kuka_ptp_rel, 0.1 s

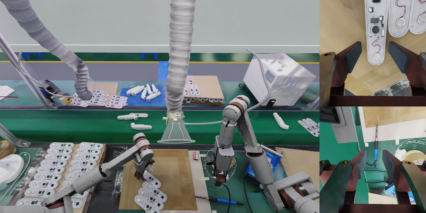R joints 133 -83 -115 -104 42 149 -37, 345 -221 185, -20 -7 -98, 97 -12 -19, 32. L joints -104 -95 151 -96 -10 107 64, 433 78 16, 0 -1 -100, -78 62 -1, 51. Torso joints 644. Base. Camera 112 1 812, 72 1 -70, 1 -100 0

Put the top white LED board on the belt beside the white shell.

R: GRIP(33.2)
L: PTP_REL {A1 0.44, A2 -0.27, A3 -0.45, A4 -0.06, A5 0.74, A6 0.06, A7 0.93}
L: GRIP(9.2)
